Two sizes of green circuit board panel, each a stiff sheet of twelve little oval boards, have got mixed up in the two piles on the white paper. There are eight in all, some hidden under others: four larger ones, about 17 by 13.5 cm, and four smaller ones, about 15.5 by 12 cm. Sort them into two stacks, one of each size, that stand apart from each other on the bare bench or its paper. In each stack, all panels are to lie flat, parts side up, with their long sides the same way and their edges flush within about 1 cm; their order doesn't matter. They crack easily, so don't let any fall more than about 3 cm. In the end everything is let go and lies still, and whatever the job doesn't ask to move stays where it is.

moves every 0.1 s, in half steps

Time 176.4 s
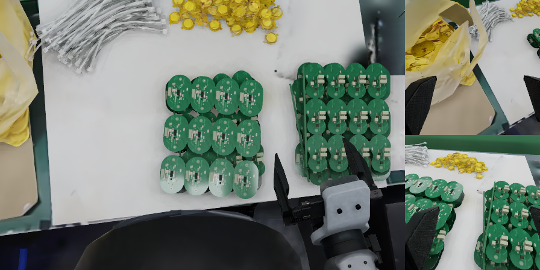C581 R535657273480530593598499521083e554622189 L432636265530559575594493468082e436631202

R498502504496492496500 L510506503500506504500
R496502506495486492500 L522510506498514506500
R493504508491480489500 L529514508497520510500
R497504508491484489500 L528514508497518510500
R497504508491484489500 L528514508499518510500e495484488
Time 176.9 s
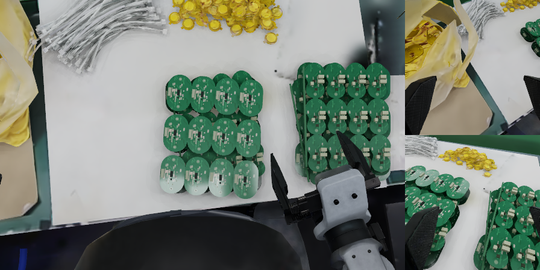C581 R533657274471536589594495532083e558623192 L436639266534561572591496460082e436631202

R497504508491482489500 L528514508499518512500e493480485
R497504508491480489500 L537512509499522510500
R499504508491484489500 L531508510499520508500
R499504508491484489500 L531510508499520508500
R497504508491482489500 L531512508499520508500
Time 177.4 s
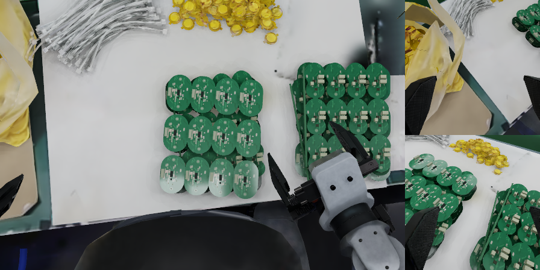C581 R532658276462543582588490546083e564624197 L442642268540565565585501448082e434628201

R497504508491480487500e539496537 L531514508499520510500
R500504506491484489500e538494535 L526512508499518510500
R500504506491484489500 L528512508499518510500e486484505
R499502508491486489500 L528514508499518510500e483482507
R499502508491482487500 L533514508497522510500
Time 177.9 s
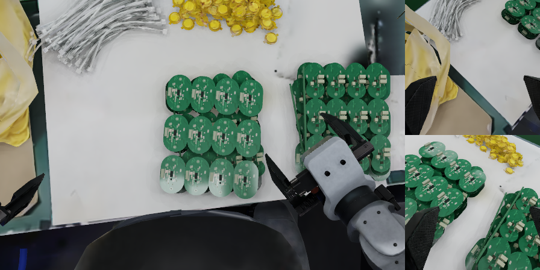C581 R530659277454552572580487559083e571623205 L448645269543569558577505437082e432626202

R502502506491484489500 L531512508499520508500
R502504506491484489500 L532512506499520508500
R501504508493484487500 L532512506499518508500
R499502508493482487500e531484550 L529512510499520510500
R501502508493484487500e529480546 L528512508499518510500
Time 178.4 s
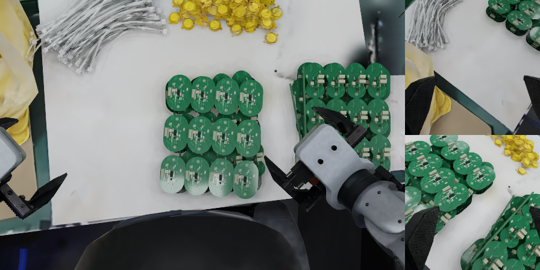C581 R529659278449560562569485571083e576623213 L454648271547572550567508426082e429624206

R501504508491484489500 L526514508499518510500
R502506506489484489500 L528514508499518510500e482480523
R502506506489482487500 L529514508499520510500e480476529
R502506506491484489500 L530512506498518506500
R504506506491486489500 L529512508500516506500
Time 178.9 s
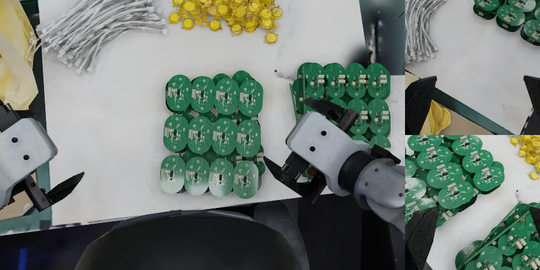C581 R527660279446567550557486581083e580620223 L460651272548576543556511418082e425621212

R504506504491484487500e513478543 L529514508499518508500
R504506506491482485500e513474549 L532516506497518508500
R504506506491484487500 L528514504497518508500
R502504506491486489500 L526516504495516508500e489480537
R504504506491486489500 L528516504497518508500e489478541
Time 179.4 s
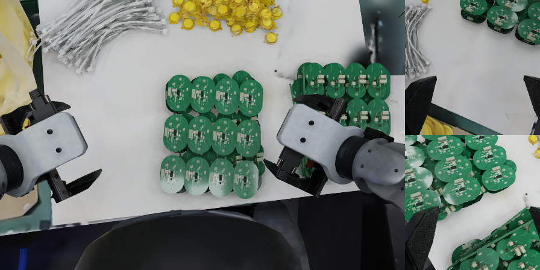C581 R526661279445575537543488589083e581617232 L465654274548580536543514411082e423619220

R503504508491484487500 L530516506497518508500
R505504508493486487500 L530514504498516506500
R505504508493484487500 L526516504495516508500
R507504509493484485500 L526520502493518510500
R507504513495484486500 L524520504495518510500
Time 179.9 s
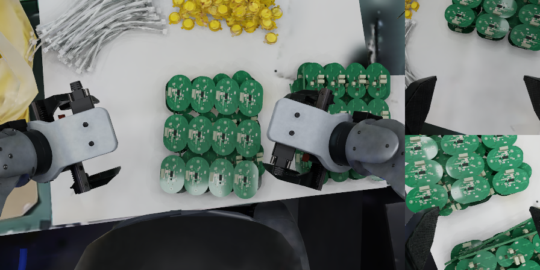C581 R524662278445580523529492595083e580616240 L472656276549583527530514405082e422618230

R509504513495486486500 L522520504495516510500
R509502513495488488500 L520518503497514508500
R509500515497490488500 L518512505499514508500
R509498515499492490500 L516512505499512508500
R507498515499492490500 L516508507499512508500
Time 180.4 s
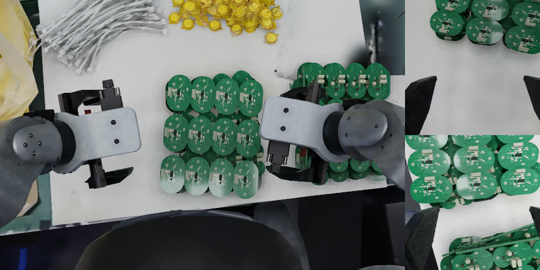C581 R524663278449585512517496598083e579615246 L477660276547586520518512402082e424619238

R505496516501492492500 L514508507500510506500
R505496518501494492500 L511506509502508506500
R507494519502496494500 L509502509502506504500
R505494518502498494500 L509500509504508504500
R505494518504498494500 L507500509504506504500
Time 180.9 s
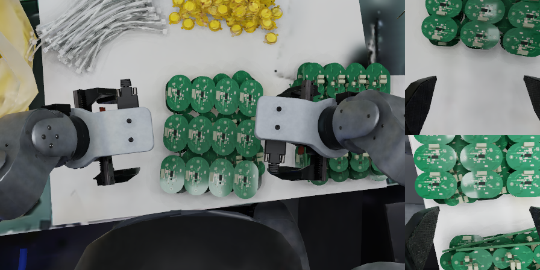C581 R524663277452587505510499599083e578614249 L479662276545588515512511401082e426620242

R505494520504498494500 L509500511504508502500
R505494520504498496500 L509498511504506502500
R504492522504498496500 L509498513504506502500
R502492522504498496500e497488514 L511496511504506502500e505490520
R502492522504498496500 L509496511504506502500e505490518
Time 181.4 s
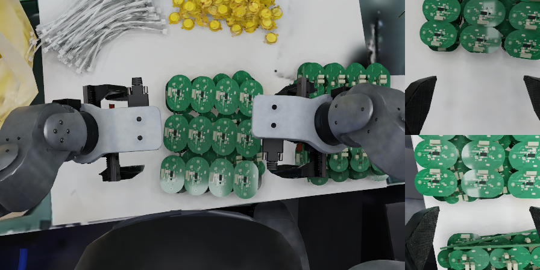C581 R524664278454589502506500600083e577614251 L481663277544589514507512401082e427620245

R503492518504498496500 L510498507502506502500
R503494516502498498500 L510498507502506502500
R503492518504498498500 L511496509504506502500
R502492522504498496500 L509496511504506502500
R500490524506498496500 L509496513504506502500
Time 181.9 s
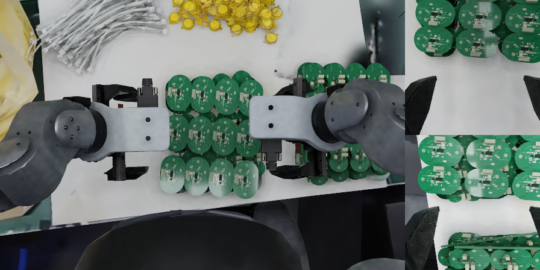C581 R523664277456590498501503600083e576613253 L483664277543590510503510401082e428620248

R500490524506498496500 L509496513504506502500
R504492522 L507494513506504500500
R504490522506502498500 L505494510506502500500
R502490522506502498500 L503492510506502500500
R502488524508504501500 L503492510
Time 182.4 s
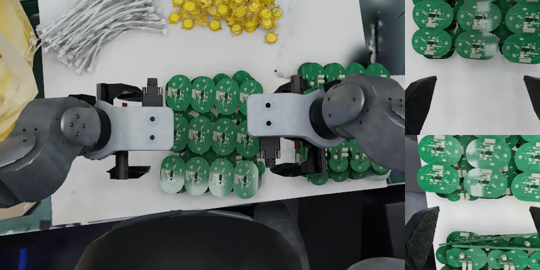C581 R523664278457590497500503600083e576613254 L483665277542590509502509400082e429620249

R503492518506504500500 L503490510506502500500
R501494512 L503490512506500498500
R501496508 L503492508
R502498504 L504494506
L502496504
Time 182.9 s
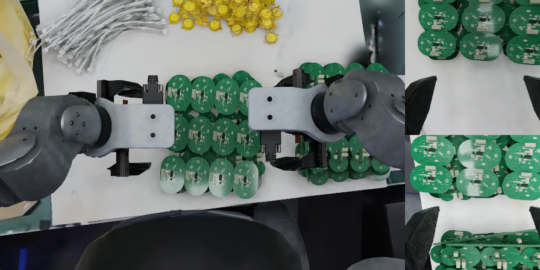C581 R524663280457590499501502600083e576613254 L483664278542590511502511401082e429619250

hold
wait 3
Le495470510
Le491442517
L501506488494500500500e493426520
L501514482490500499500
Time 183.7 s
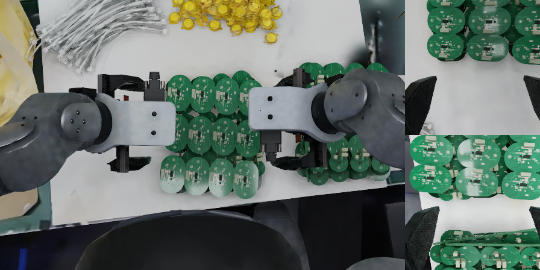C581 R524663280457590499501501600083e576613254 L484663279542590512499514401082e428612252

L499510488492498499500
L496502502
L495494510
L497494508
L498498504
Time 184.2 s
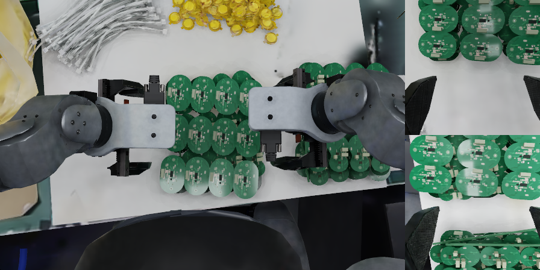C581 R524663280457590499501501600083e576613254 L484664278542590511500512401082e428609253

hold
hold
hold
hold
hold
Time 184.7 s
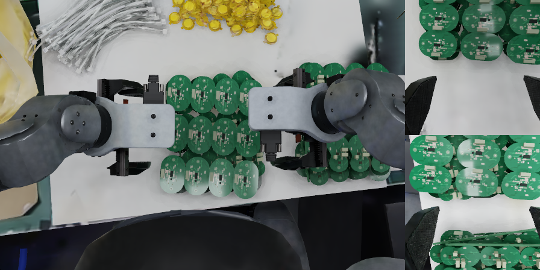C581 R524663280457590499501501600083e576613254 L483664278542590511501512401082e428609253

R500508498500502500460 L502508502502502500460
R498518494500504500460 L502516504502506500460
R499526490500506500460 L504522504500508500460
R499528488500508500460 L504524502500510500460
R499530486498508498461 L504524502500510500461
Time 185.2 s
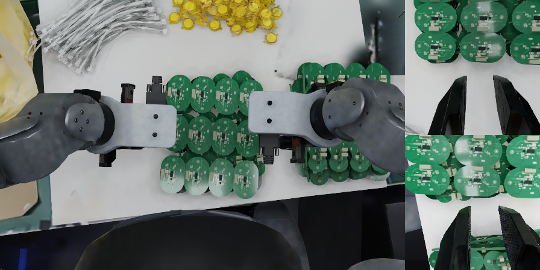C581 R524667279457590502506500600014e576615253 L484667279543590509497512401014e429610253

R497530486498506500476 L504524502500510500477
R497530490498504500495 L504526500500508500500
R497530492 L504526498
R494522494 L504520498
R496522494 L504516500
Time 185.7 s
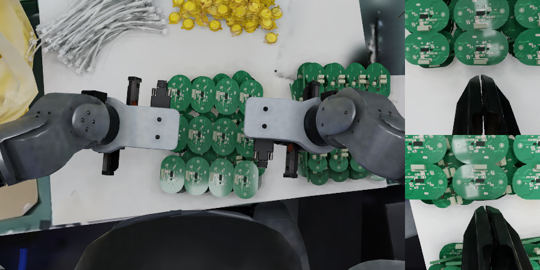C581 R523671279457590504509500600000e575618252 L485672279543590507493512401000e430613254

R497522492 L504516500
R495524492 L504518498
R497518492 L504514498
R493510491 L508508499
R491506491 L510502499
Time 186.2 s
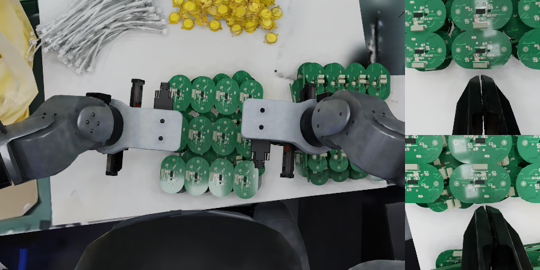C581 R523674279457590504509500600000e574619252 L486674279543590508493512401000e431615254

R487506491 L512500499
R486504493 L512500499
R486502493 L514498497
R486502493 L514496497
R487500491 L514496497
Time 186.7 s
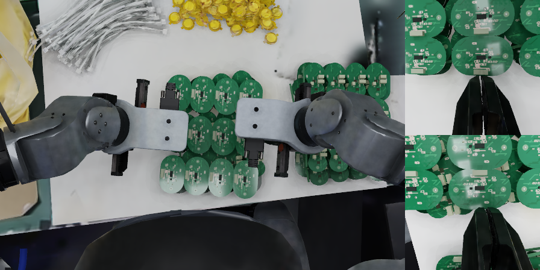C581 R521674279459591504510500600000e573620254 L487675279542591508494512401000e432615255

R487500491 L514494497
R487498489 L514492497
R487490491 L512484497
R487482491498494504500 L514476497
R487480491498496504500 L512474497
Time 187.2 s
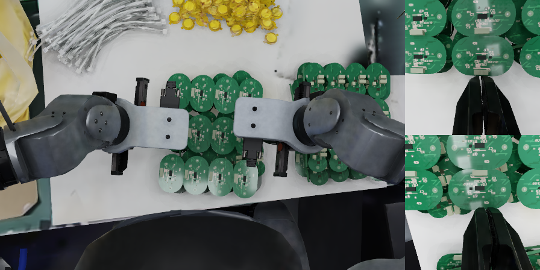C581 R521673279460591504510500600000e573620254 L486673280541591508495512401000e432615256

R489480491498496504500 L514478495
R489488491 L514484495
R489492491498496504500 L514488495
R489496491500496504500 L512492495
R489496491500496504500 L514492497
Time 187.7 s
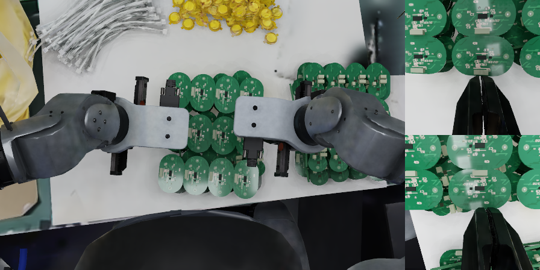C581 R521672279460592504509500600000e573620255 L486672279541591508495511401000e432614256

R488496493500496504500 L514492497
R488498493498496504500 L514492497
R488498493498496504500 L514492497
R488498493 L512494497
R490498495 L510494497
R490498495 L510494497
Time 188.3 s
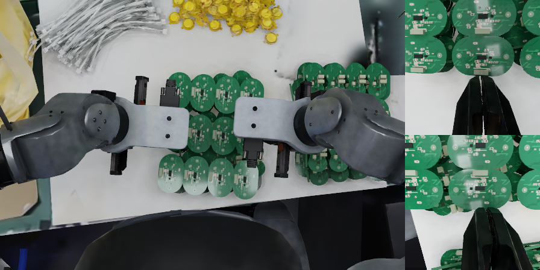C581 R521672279460592504509500600000e573620255 L486671279541591508494511401000e432614256

R478498494 L500496494502502496500
R466498494500494504500 L489496491500500496500
R461498491500494504500 L479498488
R461500489500494502500 L481498489500500496500
R461500489500494502500 L481498487
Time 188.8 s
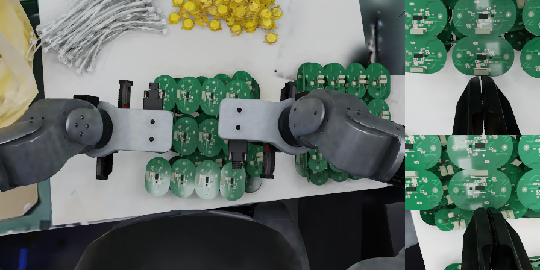C581 R516671278459591503508500600000e569622258 L481671278540591509497511401000e428612252

R461500491500492502500 L479498486502500496500
R461498491498492502500 L481498487
R461500491498492502500 L481498487500500496500
R461500491500494502500 L481498489
R461500489500494502500 L481500487
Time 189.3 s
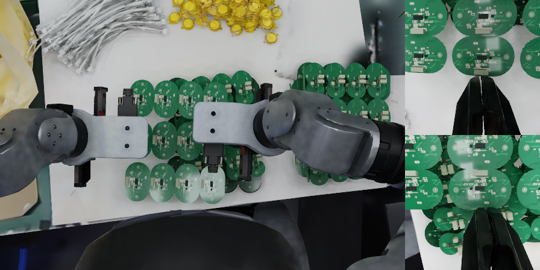C581 R509671277459591502504500600000e563625262 L474671276540591511500512401000e425608246

R461500491500494502500 L481500487500502496500
R460500493500494502500 L479500486500500496500
R459500491500492502500 L479500486
R461500491500492502500 L479502486500500494500
R461498491500492502500 L479502486
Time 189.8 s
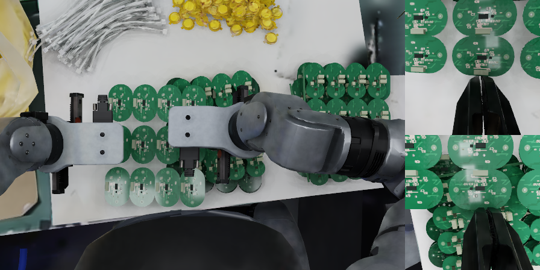C581 R502672276459591500502501600000e556628265 L467671274540591512503512401000e422605240

R458498493500494502500 L479502484500500496500
R458498493500494502500 L479502486
R458500493500494502500e467494518 L479502484498500496500
R460498495502492502500e469492518 L479502486498500494500
R459498489500492502500 L477502484498498496500
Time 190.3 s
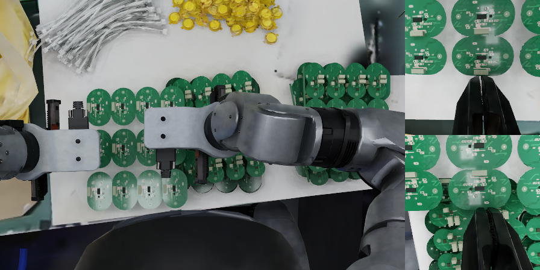C581 R495672276460592500499500600000e549628268 L460671272540591514505513401000e421601236

R455498487500492504500 L475504484
R457498489500492504500 L475504484498498496500
R457498491500492504500 L475502486
R456498493500492504500 L475502486498498496500
R454498493502492504500 L473502486
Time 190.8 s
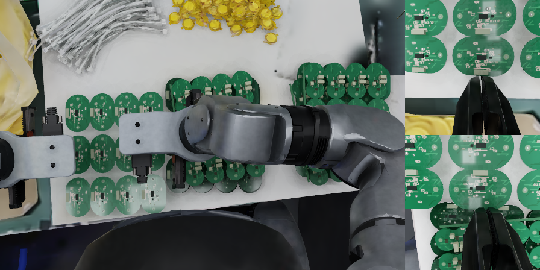C581 R488672274460592497496502600000e543628269 L453672271539591515508513401000e421599232

R456496495502494504500e465488514 L475504484498498496500
R454496495502494504500e465484514 L473504484
R457496489500492504500 L473504484498498496500
R461508485498492504500 L477514486
R471518488498494504500 L485524489
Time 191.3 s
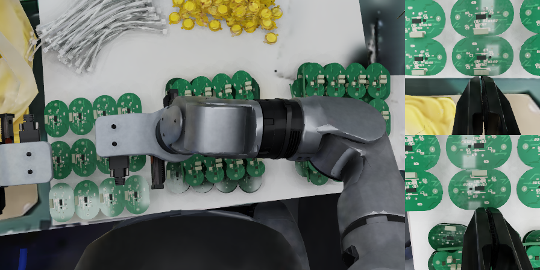C581 R481673274461592497493501600000e537627271 L447673269540590515509512401000e421597231

R474526492 L489532491
R476526494 L490532493
R480518495502496504500 L492524493
R484508495502496504500 L499514492
R486502495502496504500 L501510492
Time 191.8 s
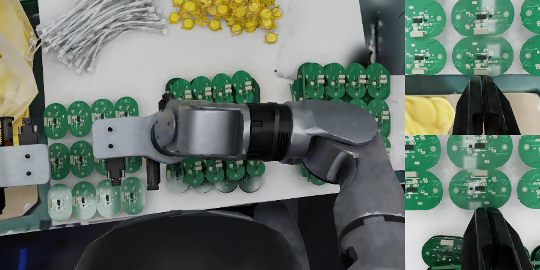C581 R480677274461592496493501600000e536628270 L445677269540590515509513401000e421601232

R486502495 L501508492
R488504493 L499510490
R490504493 L497510490
R494506494 L497512490
R496506498 L495512492
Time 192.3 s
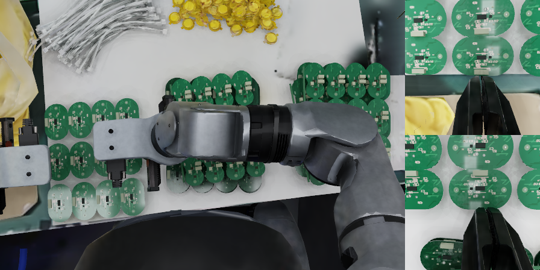C581 R480679274460592496493501600000e536628270 L445678269541590515509513401000e421601233

R498506498e506494504 L493510489
R500504498 L489508489
R502502496 L485506489
R504502496 L483508489
R506502496 L481508487496496504500
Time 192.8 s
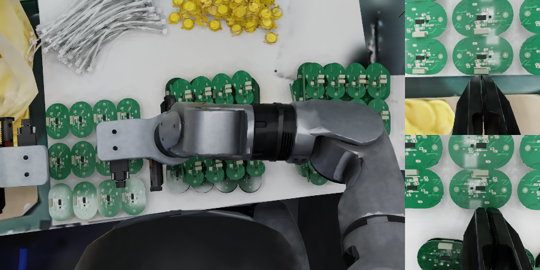C581 R480679274458591496492501600000e538627270 L446678269543589516508514401000e421602233

R508502499 L479508486496496506500
R508500499 L477506486496496506500
R506500496 L477504488496496506500
R509462491500502498500 L475464490496498506500
R513424487500506498500 L475424490496500506500
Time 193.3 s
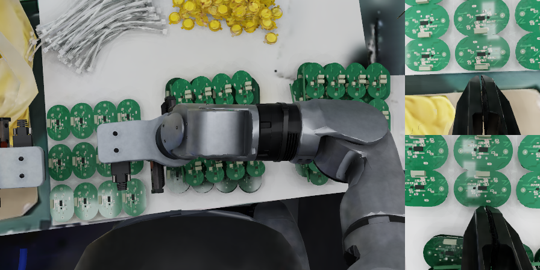C581 R480675273457590496492501600000e538627271 L444674269543589515506514401000e421600232

R513434491500506498500 L480436495496500506500
R512468499 L491474491494498502500
R506494500 L491504491494496502500
R504500500 L482506493496492504500
R506502500 L482506493496492506500
